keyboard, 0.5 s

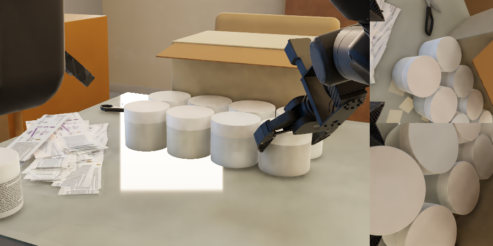R 197 354 983, -24 71 67, 94 -1 34, 108. L -205 247 1090, 61 72 34, 47 1 -88, 107. Camera 397, 0 30 95, 100 0 0

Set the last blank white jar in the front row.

R> d40 r81 s77 e4
